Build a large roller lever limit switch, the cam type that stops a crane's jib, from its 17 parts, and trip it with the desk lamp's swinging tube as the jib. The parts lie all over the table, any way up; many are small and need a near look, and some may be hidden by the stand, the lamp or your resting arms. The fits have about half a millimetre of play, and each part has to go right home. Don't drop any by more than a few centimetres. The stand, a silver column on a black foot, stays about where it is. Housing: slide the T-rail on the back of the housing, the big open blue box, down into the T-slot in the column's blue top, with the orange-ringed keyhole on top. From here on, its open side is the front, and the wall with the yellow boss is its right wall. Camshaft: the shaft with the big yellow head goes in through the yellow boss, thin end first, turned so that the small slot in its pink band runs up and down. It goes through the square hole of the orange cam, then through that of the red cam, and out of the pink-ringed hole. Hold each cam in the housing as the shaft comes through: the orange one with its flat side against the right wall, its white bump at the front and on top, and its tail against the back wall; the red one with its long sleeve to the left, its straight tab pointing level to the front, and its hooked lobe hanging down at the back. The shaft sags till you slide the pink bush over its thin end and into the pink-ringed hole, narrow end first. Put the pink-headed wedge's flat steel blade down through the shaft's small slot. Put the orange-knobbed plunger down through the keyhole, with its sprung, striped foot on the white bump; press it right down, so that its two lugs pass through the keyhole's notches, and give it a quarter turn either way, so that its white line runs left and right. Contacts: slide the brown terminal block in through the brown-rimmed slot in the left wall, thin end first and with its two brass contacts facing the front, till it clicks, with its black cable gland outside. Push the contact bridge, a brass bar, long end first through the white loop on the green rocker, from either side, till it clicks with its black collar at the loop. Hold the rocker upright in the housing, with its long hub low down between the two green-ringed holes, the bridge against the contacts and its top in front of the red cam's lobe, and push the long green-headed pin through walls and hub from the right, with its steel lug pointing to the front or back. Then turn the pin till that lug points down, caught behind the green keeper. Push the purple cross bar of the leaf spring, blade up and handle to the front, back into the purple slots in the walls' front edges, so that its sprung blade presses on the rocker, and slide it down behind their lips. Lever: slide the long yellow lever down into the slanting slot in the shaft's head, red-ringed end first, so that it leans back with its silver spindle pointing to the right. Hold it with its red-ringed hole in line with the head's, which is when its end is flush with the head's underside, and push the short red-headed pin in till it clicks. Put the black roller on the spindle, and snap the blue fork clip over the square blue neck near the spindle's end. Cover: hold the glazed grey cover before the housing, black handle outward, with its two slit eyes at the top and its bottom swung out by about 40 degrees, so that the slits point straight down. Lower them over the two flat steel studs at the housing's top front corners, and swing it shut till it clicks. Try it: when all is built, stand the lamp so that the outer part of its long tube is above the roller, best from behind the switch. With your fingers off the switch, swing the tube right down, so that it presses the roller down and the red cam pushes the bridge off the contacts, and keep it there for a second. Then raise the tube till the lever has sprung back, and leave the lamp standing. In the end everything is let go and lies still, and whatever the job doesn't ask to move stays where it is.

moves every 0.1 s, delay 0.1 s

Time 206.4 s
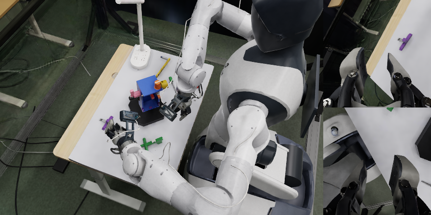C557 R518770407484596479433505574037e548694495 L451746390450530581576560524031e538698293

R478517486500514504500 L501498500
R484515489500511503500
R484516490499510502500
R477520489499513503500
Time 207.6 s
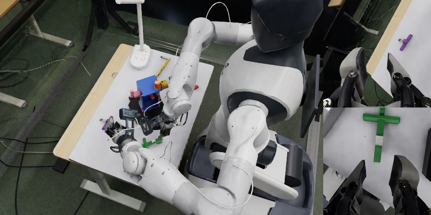C557 R496790397467594488468501595037e542711477 L451746390450531581576560524031e539697292

R491512497500504501500e499503489
R492509497500503501500e499500490
R493506499
R494505499500502501500
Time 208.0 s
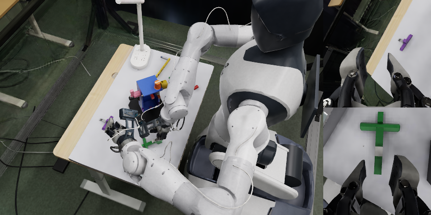C557 R493794396466593490473500596037e542713474 L451746390450531581576560524031e539697292

R496505498
R496505498500502500500
R495505498
R496504498500502500500
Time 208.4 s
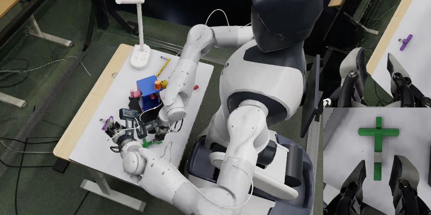C557 R491796396465593491475500597037e542714472 L451746390450531581576560524031e539697292

R498502499
hold
hold
hold
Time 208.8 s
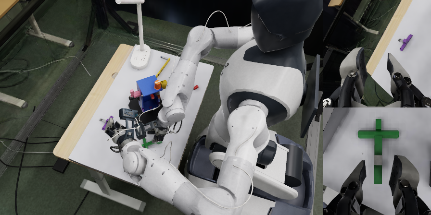C557 R491797396465593492477500597037e542716470 L451746390450531581576560524031e539697292

R496509499500500500493
R492518498500500500493
R492521499500500500495
R493519499
R495515499
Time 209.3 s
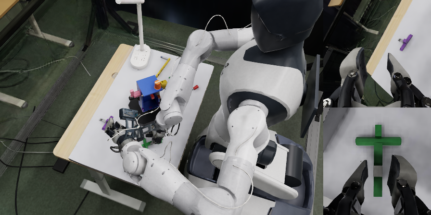C557 R488803395465593491477500597031e542718468 L451746390450531581576560524031e539697292

R496512499
R497507499
R498505499
R499502499
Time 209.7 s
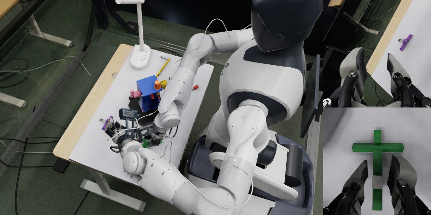C557 R486807395465593492477500597031e543721466 L451746390450531581576560524031e539697292

hold
R500500500500500500469
R500500500500500500469
R500500500500499500482
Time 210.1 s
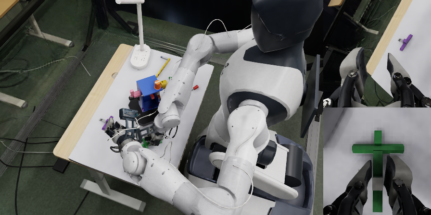C557 R486807395465593492477500597017e543721466 L451746390450531581576560524031e539697292

R500500500500499500486
R500500500500500500486
R500500500500500500486
R500496500
R500493500
R499482500
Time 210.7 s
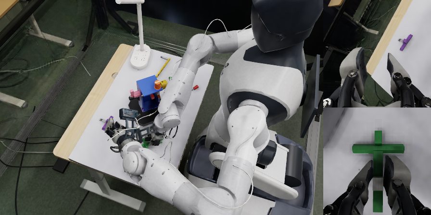C557 R487806394465593491476500597015e543720466 L451746390450531581576560524031e539697292

R499474501
R498480500
R498492500
hold
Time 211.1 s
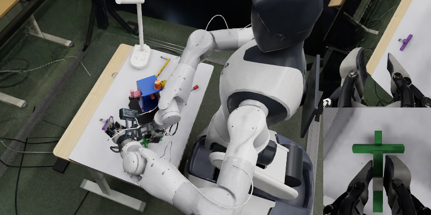C557 R486800394465593491477500597015e542717467 L451746390450531581576560524031e539697292

hold
L499499496501504507505
L497499492503507514505
L499502487504506516500
L503502488504505517500
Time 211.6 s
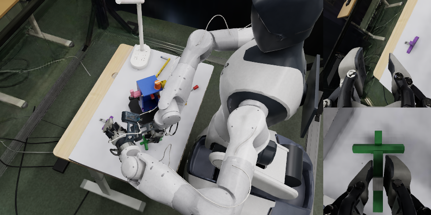C557 R486800395465593491477500597015e542717467 L451744388452518586567571522035e539698292

L507501488504503517500
L509500487505502517500
L513499487506502516500
L514498486506502516500
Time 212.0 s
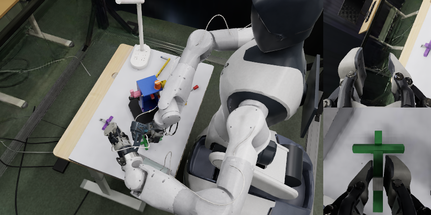C557 R486800395465593491477500597015e542717468 L454741383453498588547584526035e539699292

R501486492494501499490 L516498488505502516500
R501473484488502497490 L516498489505501515500
R499474485489502497490 L513500493504501510500
R498473486488503497490 L514499492504500510500
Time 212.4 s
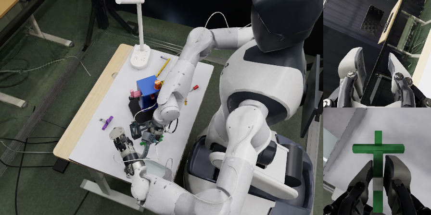C557 R486793391467593482479512597015e542716471 L460739378457482588528590532035e540699292

R497470485486504497490 L518494491505499513500
R496475489488503498490 L515498493503500509500
R496475490488502498490 L518497492501498510500
R495470490486503498490 L522492489500496514500
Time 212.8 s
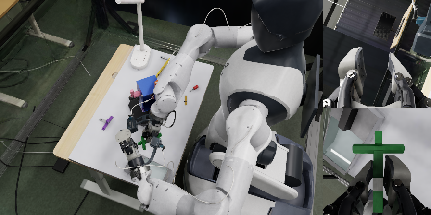C557 R485783387470590469483527595015e542716475 L465736376459471587514592537035e540700292

R494474493489503499490 L520495492499497510500
R493474495489503499490 L509500497499499503500
R491470496486504498490 L503501500
R490473498488504499490 L501502500
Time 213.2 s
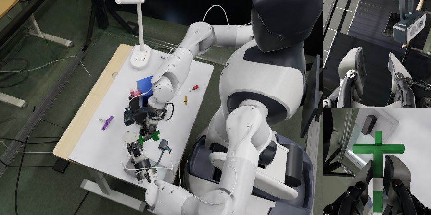C557 R482772384470584455488543589015e543717480 L470734373460467585502593537035e543698291

R489473501489504500490e502498513
R489470502487504500490e503498514
R486471506489504501490
R486472508489504500490
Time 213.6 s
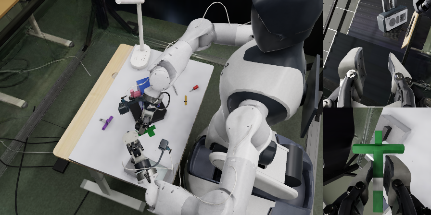C557 R477759385467575442494559580015e544718486 L470734373460467585502593537035e543698291

R486471510488505500490
R484472512488505501490
R485473514489505501490
R485473517489505501490
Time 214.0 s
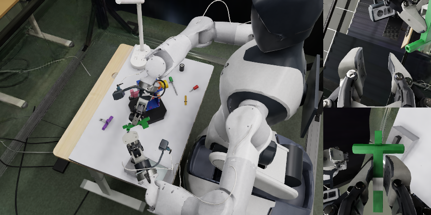C557 R472749389463566434498570571015e546719491 L470734373460467585503593537035e543698291

R484473518489506502490
R485475520489506502490
R486476522489505502490
R485477525490506502490
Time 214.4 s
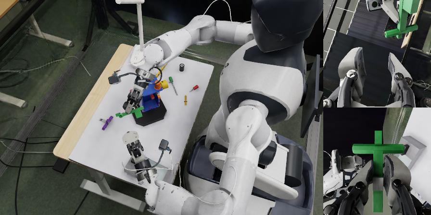C557 R465737398455553428501581558015e549722497 L470734373460467585503593537035e543698291

R486478526490506502490
R487479527490506503490
R488482526492505503490
R493490516495503501490
